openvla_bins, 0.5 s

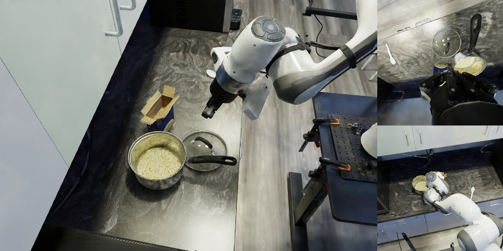R 52 -35 871, -31 46 83, -43 71 -56, 3. Camera 859, 0 -62 -78

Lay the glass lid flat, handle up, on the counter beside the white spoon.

126 161 165 107 167 119 152
